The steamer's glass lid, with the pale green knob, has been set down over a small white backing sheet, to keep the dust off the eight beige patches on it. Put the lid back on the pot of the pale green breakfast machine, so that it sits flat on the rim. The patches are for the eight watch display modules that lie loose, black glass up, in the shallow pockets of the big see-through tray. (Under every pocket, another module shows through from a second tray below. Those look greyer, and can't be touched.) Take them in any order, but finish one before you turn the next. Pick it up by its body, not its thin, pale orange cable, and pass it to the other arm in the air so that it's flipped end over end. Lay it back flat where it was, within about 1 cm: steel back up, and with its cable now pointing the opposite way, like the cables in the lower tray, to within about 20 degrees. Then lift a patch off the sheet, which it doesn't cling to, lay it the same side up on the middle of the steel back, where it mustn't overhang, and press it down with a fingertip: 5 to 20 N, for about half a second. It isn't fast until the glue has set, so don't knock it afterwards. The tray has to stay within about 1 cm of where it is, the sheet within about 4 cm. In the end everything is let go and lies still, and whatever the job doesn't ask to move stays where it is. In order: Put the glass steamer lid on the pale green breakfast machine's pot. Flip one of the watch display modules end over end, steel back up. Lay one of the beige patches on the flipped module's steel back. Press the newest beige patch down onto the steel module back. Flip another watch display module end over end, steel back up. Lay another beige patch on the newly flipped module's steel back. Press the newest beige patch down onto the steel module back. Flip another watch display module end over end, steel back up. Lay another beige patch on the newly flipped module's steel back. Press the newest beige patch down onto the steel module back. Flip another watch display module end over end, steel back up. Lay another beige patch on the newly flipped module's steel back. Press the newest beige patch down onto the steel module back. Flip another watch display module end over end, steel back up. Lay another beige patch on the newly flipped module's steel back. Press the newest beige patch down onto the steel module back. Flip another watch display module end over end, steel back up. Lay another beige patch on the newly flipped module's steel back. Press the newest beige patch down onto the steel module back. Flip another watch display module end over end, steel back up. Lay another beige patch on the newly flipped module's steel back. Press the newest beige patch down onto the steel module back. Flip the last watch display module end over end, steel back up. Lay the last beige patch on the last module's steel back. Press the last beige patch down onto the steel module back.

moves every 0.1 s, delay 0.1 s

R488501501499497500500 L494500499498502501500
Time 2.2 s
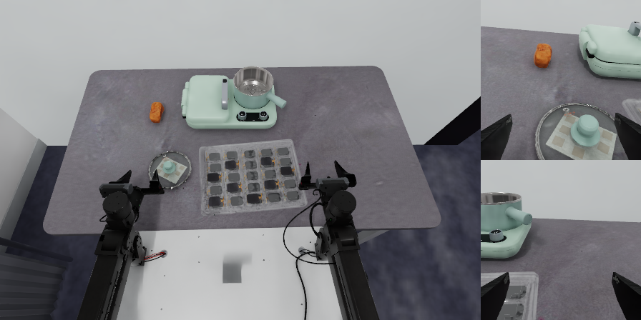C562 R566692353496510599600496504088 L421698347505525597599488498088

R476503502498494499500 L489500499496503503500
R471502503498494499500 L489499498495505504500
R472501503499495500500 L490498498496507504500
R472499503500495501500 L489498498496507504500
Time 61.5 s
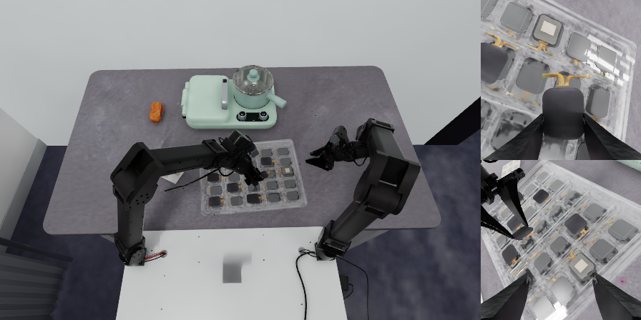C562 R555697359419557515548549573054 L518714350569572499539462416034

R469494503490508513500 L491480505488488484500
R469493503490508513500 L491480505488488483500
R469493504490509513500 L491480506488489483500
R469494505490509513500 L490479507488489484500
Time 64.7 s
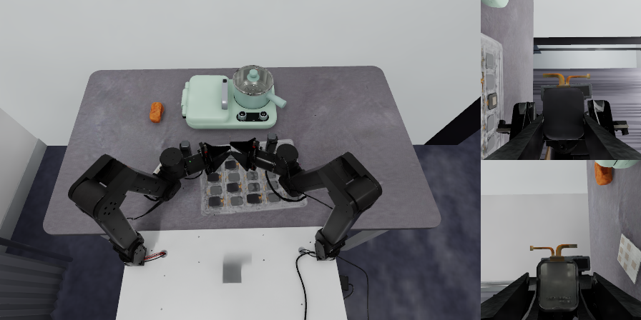C562 R491688363408502540501600497054 L492687361590501543501400501034

R501495502503502501500
R501495502503502501500
R501495501503502501500
R500497500
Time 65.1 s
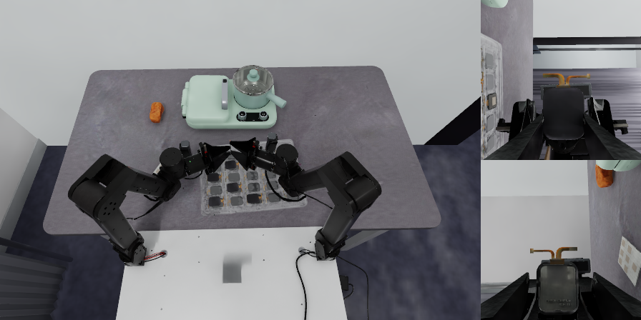C562 R491687363409501541500600498054 L492687361590501543501400501034

hold
hold
hold
hold
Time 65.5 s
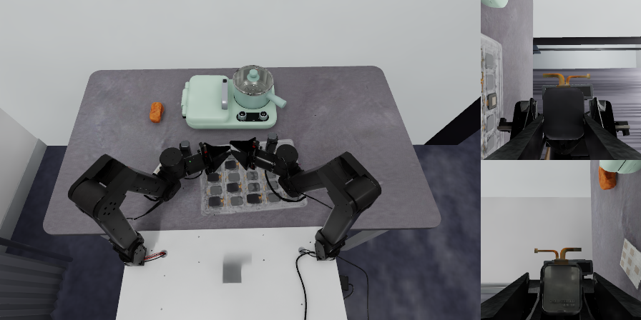C562 R491687363409500542500600499054 L492687361590501543501400501034

R500500500500500500472
R500500500500500500472
R500500500500500500484
R500500500500500500494
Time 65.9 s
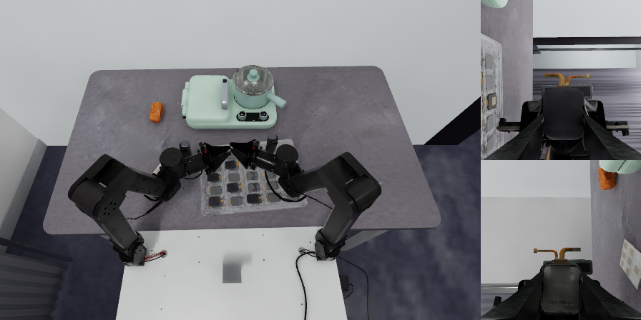C562 R491687363409500542500600499033 L492687361590501543501400501034

R500500500500500500494
R500500500500500500494
R500500500500500500504
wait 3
L500500500500500500514
L500500500500500500512
L500500500500500500508
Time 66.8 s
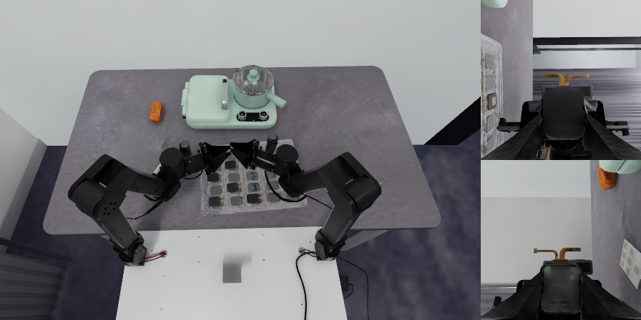C562 R491687363409500542500600499033 L492687361590501543501400501044

hold
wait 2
L489501497500500501500
L479502494501500502500
R506504498505495495500 L476508493502502508500
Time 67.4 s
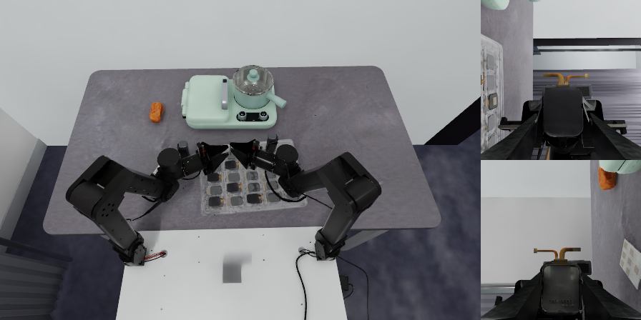C562 R491687363409500542500600499033 L488687360590501544501400500045

R511508496510490491500 L477513493504504514500
R514512493512486488500 L479518495504506519500
R514513492512485487500 L481521495504506521500
R514513492513485487500 L482522495504507521500
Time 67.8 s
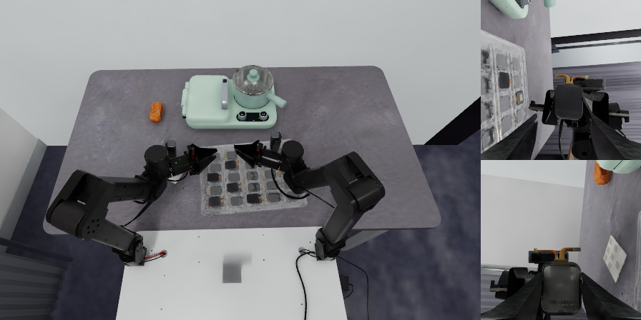C562 R496690362405507530512598514033 L479691358590517541521402496045

R514513492513486487500 L481520495505507521500
R514513492513486488500 L481520496505507521500
R515513492513485488500 L481519495505507521500
R515514491513485488500 L481519495505506521500
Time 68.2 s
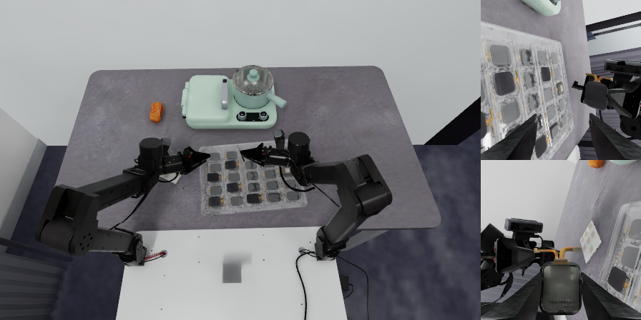C562 R502695360403518516522592533033 L471697357585538536545411488045

R515514491513485487500 L480518495505506521500
R516514491513485487500 L479519497506506521500
R516514490513485488500 L478518497506506521500
R516514489513485489500 L479517497506506521500
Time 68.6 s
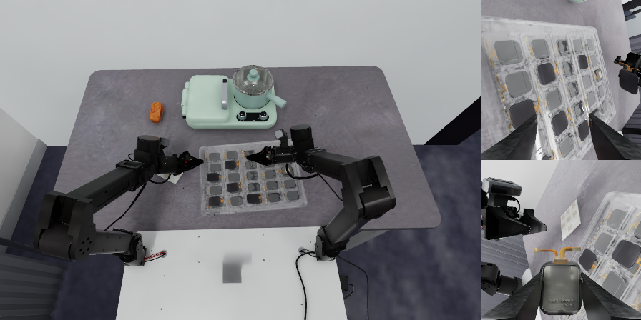C562 R508699358405532503529579553033 L464704356575557533565426480045

R516514489512485488500 L479516498506506521500
R517513490512486488500 L478516498505506521500
R517514490512486488500 L478516498505506521500
R517514490512486488500 L478516497505506521500
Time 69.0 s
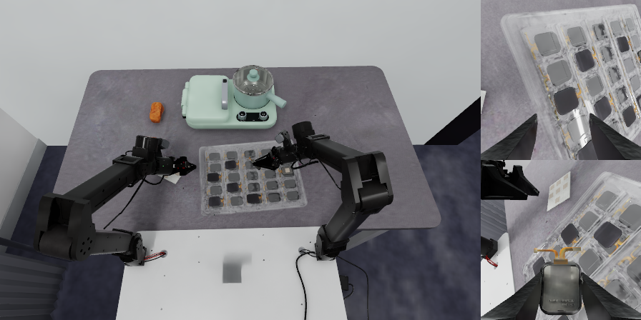C562 R514704356412547494529564571033 L456710355561573532579447471045

R517513491512486488500 L478516498505505520500
R518512492512486488500 L478515498505505520500
R518512492511486488500 L478515498505506520500
R517512492511486488500 L478516497505506521500
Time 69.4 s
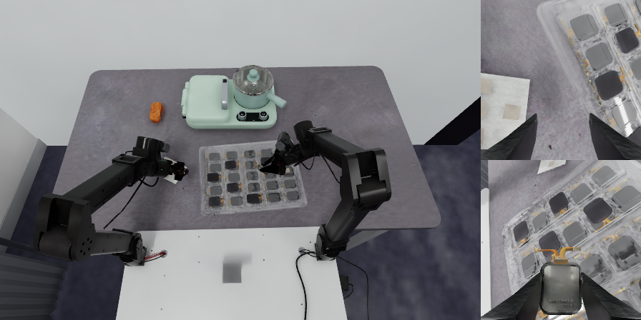C562 R520709353422561489523546586033 L448715354543584534588470463045

R517512492511487488500 L479516497505506521500
R517511492511487488500 L479515497505506521500
R517510492511487488500 L478515498505506520500
R517510491511487489500 L486509499503504513500
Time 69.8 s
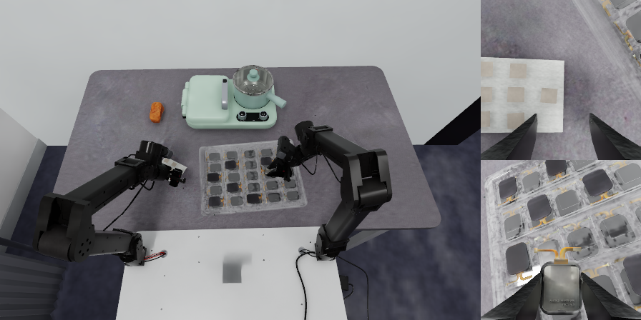C562 R527714352435575489514526596033 L439721353522591536590496456045

R516511490510487489500 L495503500501502505500
R510506493505491493500
R508506494505492494500
R509506493505492493500
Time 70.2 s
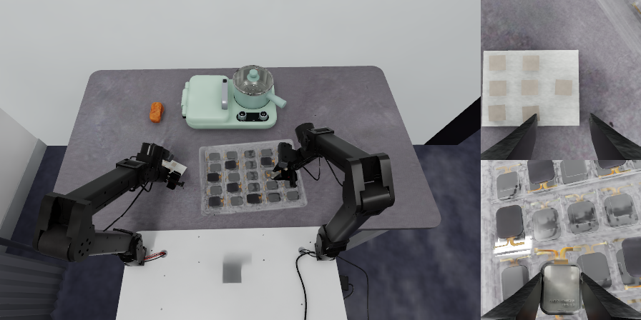C562 R531717351445583490504514599033 L438722353518591537589500455045

R509506493506493493500
R506503495503496496500
R504502495502496497500
R505503495502496497500
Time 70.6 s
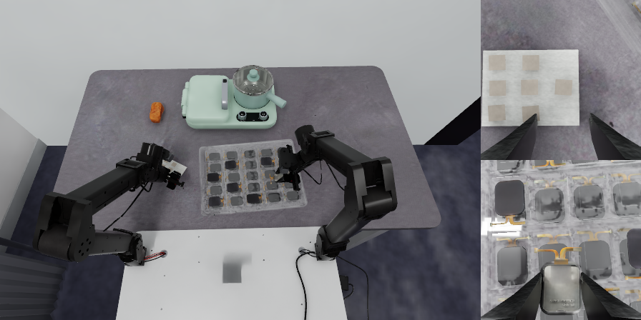C562 R535719350452588493496505600033 L438722353518591537589500455045

R506504494503495496500
R506504495503495496500
R505503495503495496500
R503502495501497498500
